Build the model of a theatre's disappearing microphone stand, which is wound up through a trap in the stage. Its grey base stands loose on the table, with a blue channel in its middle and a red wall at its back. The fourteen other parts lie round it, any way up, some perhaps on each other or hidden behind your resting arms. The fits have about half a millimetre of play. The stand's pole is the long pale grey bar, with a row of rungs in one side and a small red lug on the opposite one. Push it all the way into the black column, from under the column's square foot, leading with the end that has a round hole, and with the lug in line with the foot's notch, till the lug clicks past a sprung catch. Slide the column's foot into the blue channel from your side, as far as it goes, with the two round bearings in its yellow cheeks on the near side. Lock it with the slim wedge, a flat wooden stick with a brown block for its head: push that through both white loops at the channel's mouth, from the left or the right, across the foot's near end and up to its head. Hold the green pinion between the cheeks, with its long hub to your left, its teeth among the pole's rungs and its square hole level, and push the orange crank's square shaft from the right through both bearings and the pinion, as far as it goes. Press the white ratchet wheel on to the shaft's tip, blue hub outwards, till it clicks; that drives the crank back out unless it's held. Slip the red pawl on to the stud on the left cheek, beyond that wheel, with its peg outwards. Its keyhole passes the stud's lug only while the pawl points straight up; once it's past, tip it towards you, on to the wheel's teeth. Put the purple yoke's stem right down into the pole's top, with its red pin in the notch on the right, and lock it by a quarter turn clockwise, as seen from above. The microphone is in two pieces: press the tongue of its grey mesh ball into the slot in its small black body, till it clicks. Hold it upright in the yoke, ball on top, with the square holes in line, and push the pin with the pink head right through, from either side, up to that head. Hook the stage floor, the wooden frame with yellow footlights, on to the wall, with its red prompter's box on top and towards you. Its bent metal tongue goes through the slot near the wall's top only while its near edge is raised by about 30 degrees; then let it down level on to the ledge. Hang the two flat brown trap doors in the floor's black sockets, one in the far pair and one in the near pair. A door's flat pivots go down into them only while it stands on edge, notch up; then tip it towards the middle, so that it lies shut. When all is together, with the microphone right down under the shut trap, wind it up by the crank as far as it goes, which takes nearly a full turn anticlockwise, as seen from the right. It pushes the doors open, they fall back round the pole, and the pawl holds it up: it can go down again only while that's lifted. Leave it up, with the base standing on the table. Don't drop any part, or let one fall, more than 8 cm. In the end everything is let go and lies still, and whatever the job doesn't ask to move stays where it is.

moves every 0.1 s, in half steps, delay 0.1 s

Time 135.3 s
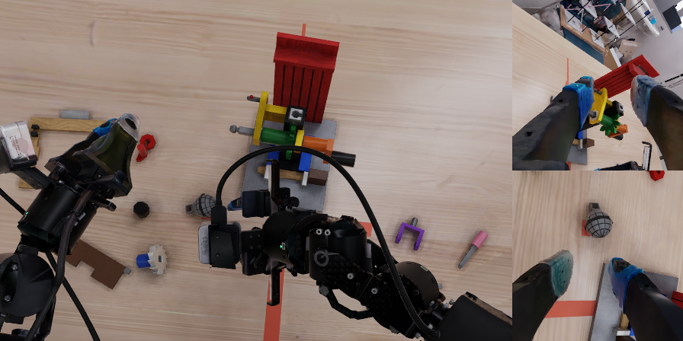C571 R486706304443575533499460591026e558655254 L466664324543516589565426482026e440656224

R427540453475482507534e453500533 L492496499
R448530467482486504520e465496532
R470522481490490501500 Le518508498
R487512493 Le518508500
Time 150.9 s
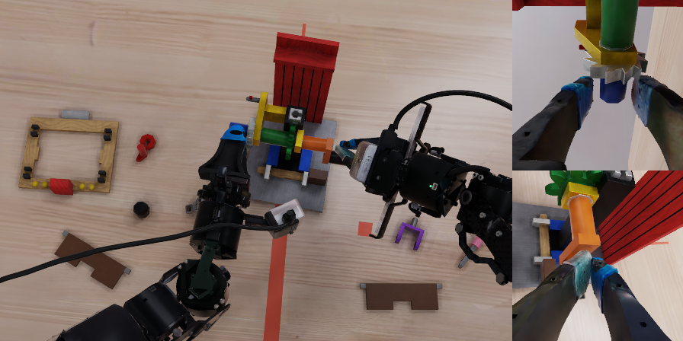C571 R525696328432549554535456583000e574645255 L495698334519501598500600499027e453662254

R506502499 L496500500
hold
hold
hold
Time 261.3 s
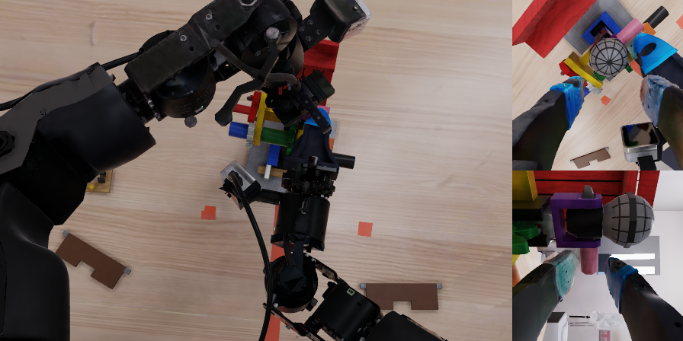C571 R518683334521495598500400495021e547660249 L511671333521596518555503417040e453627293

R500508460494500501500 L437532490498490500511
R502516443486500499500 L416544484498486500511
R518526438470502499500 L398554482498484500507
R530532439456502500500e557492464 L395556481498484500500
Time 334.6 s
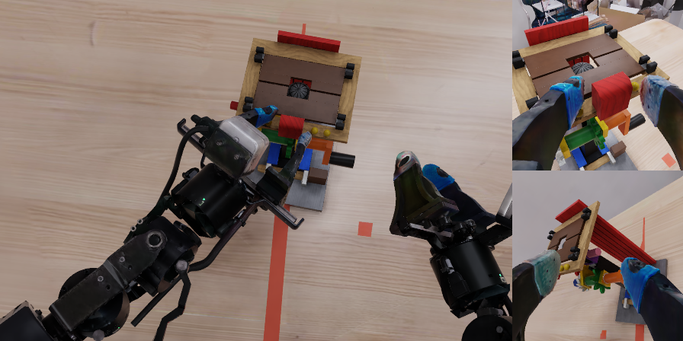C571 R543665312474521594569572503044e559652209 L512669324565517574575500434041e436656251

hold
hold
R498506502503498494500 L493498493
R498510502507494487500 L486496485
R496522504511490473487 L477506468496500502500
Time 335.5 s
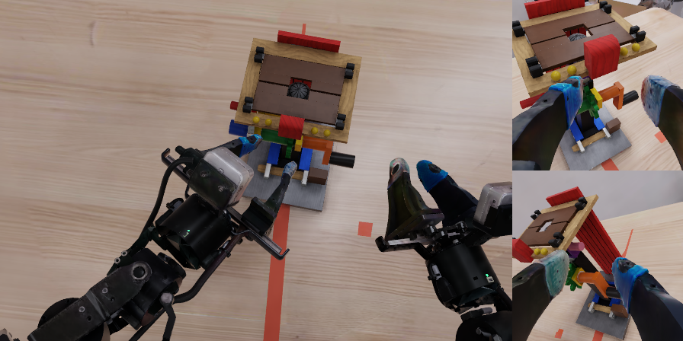C571 R541671314469515594589541522032e561652212 L507675314563524574576500436041e432655244

R489540511521480454500 L511618487481496514460
R489542511521480452500 L517622504483496512473
R489540511521480452500 L516618518485496512493
R491540511521480454500 L515612531487496511500
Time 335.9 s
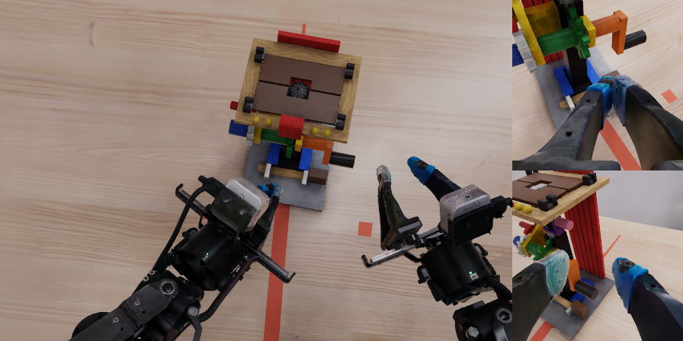C571 R538678316461512591592503539032e564654218 L509699314557538573579499439000e440659245

R493540513521482454500 L516610537489498509500
R493540513523482451500 L511594533493500507500
R493540513523482451500 L507578527495498507500
R495540513521482452500 L504552516
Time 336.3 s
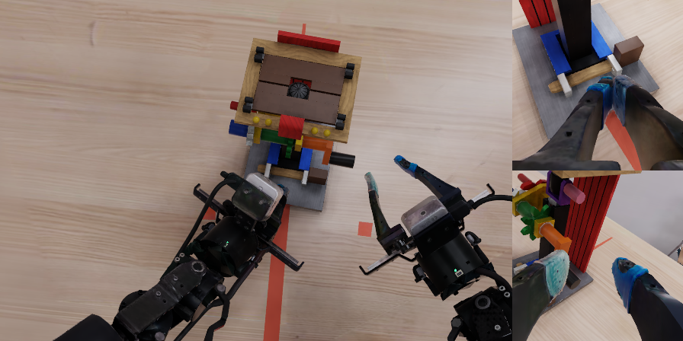C571 R536685318452511587580464548032e566655225 L511718320554545572580500440000e451662251

R493538513521482450500 L505530506
R493538513523482449500 L504512502
R493538513523482451500 L502504500
R495538513523482451500
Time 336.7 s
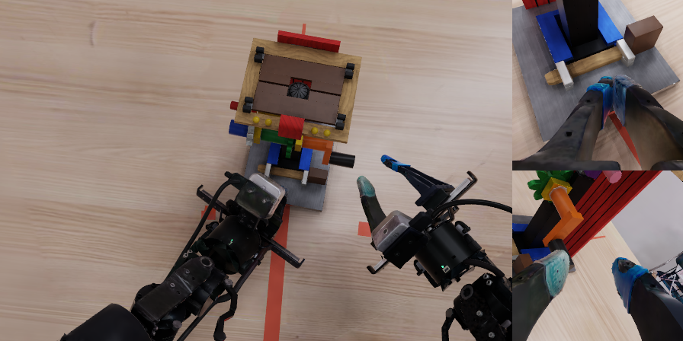C571 R534693319446516583554431548032e567655233 L511722321553546572581500441000e455663254

R495536513523482451500
R493536511522482456500
R491534511520484458500
R495524509515488468500
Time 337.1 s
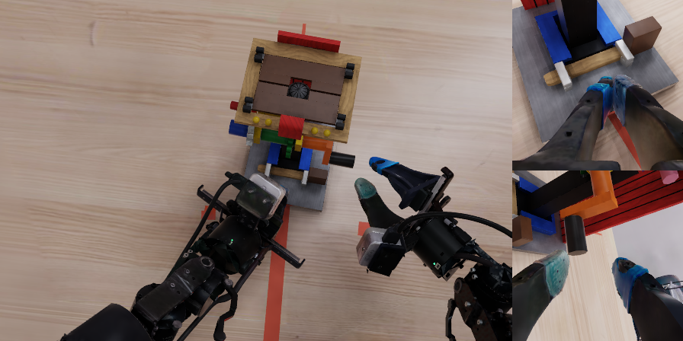C571 R532700321442521578521411540032e567655239 L512722321553546571580500440000e455663254

R499516508510492479500
R501510506505498489500
R500504504
hold
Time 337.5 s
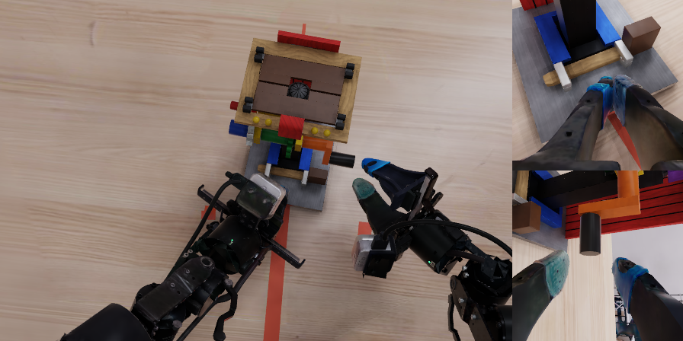C571 R532702321441523577512408537032e566655241 L512722321553546571580500440000e455663254

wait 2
R491504511 L500504502
R484508518500500498500 L500510502
R482506522 L502510504500502502500
R490504517 L502508502
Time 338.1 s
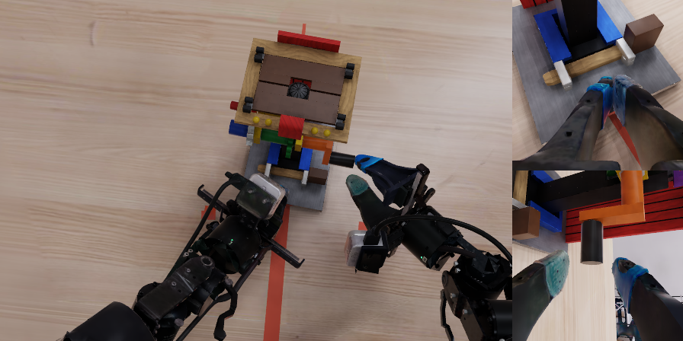C571 R529703324441524577511408537032e564656243 L512723321553546571580501440000e456663255

R493504515 L500506502
R493504513 L500508500
R491504513 L500508500
R493504511 L502506500
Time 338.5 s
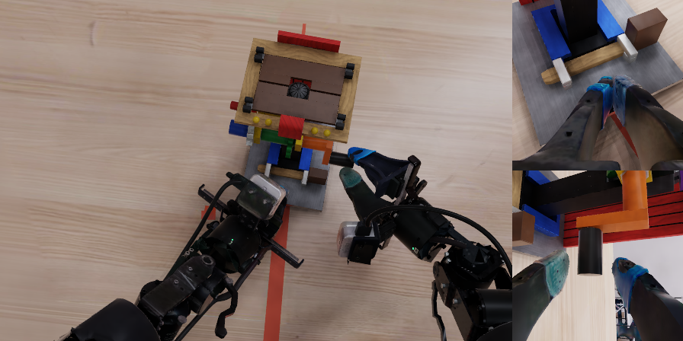C571 R528704326442524578511408537032e562656246 L512724322554545571580501439000e458663256

R496502504500498498468 L500510498
R500500502500500498468 L500514498
R498500502500500500482 L498512496
R498500500500500500484 L495512494
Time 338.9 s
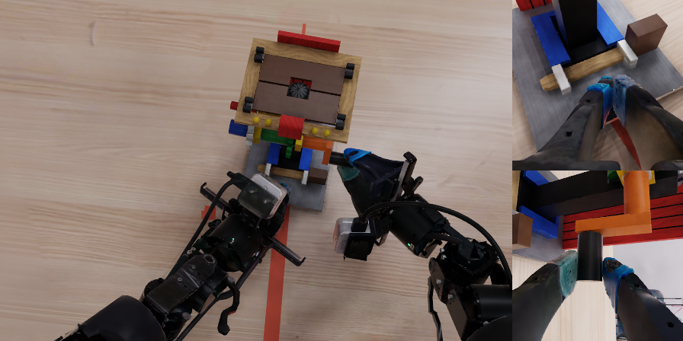C571 R527704327442524578511408537017e561656247 L513724323554543572579501439000e459662257

R500500500500498500484 L495510494
R500500500500498500484 L495510494
L495510494
L495510494
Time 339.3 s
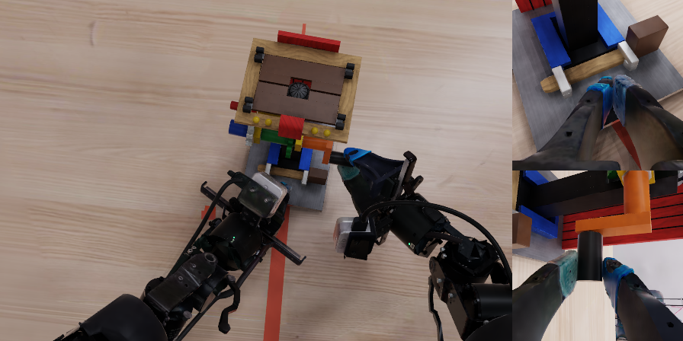C571 R527704327441524577511408537017e561656247 L513724323554543572579501439000e459662257

L495508494
L496508496
L498508496
R500500504 L498508496
R501500508 L496508496
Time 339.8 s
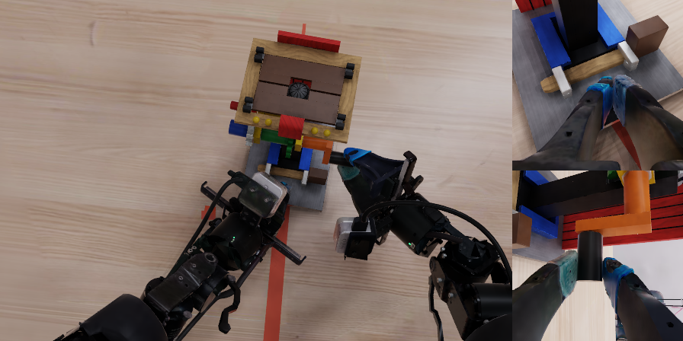C571 R527704327441524577510408537017e561656248 L513724323554543572580501439000e459662257

R504498516 L495508494
R504496522 L495508494
R505492526 L497508494
R505488526 L497508494
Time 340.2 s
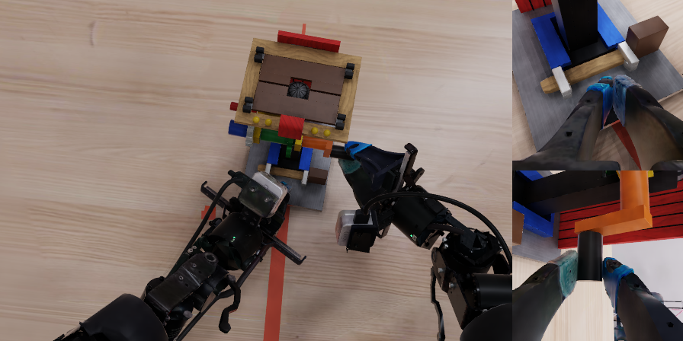C571 R528704330440524576510408537017e561656251 L513724323554543572580501439000e459662257

R505482526 L497508494
R504478524 L497508494
R504474522 L497508494
R502470520 L495508494
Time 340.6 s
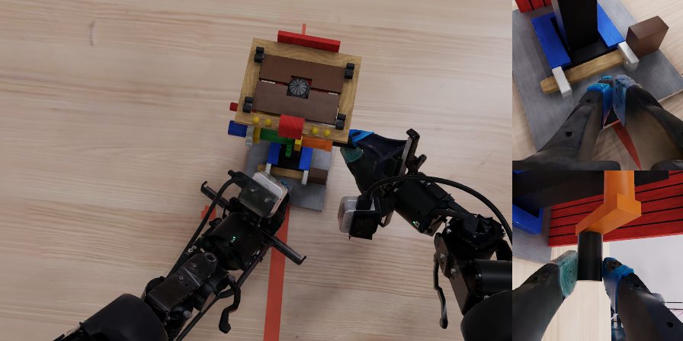C571 R528703333440526576509408539017e561655253 L513724323554543572580501439000e459662257

R502464518 L495508494
R499460514506502501490 L497508494
R499460506 L497508494
R496464500 L497508494
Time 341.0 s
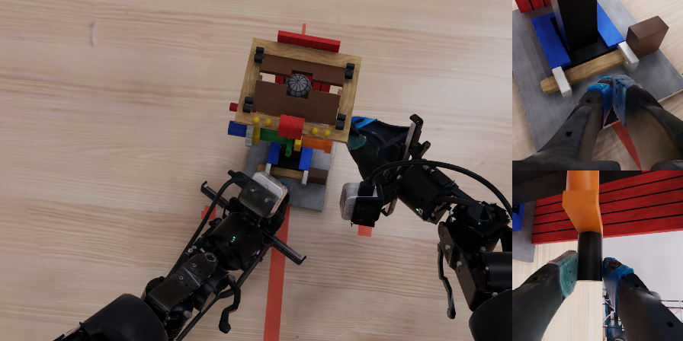C571 R529697336442526577509408538017e564654251 L513724323554543572580501439000e459662257

R495468492 L496508496
R493472489 L495508494
R492474485 L495508494
R492476483 L497508494
